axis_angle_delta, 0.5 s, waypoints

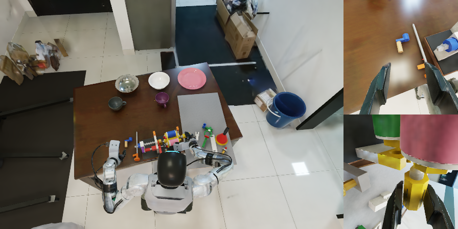R 354 -76 98, 80 34 -50, 48 14 86, 27. L 207 297 150, 79 -6 -62, -7 -100 1, 49. Camera -181 -16 1235, 51 3 -86, 7 -100 0

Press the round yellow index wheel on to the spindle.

right position: 0.0 -0.2 -1.6; rotation: -0.61 -0.19 -0.77 3.8; gripper: 1.6
left position: 0.0 0.0 0.0; rotation: 0.38 -0.73 0.57 0.1; gripper: 5.0
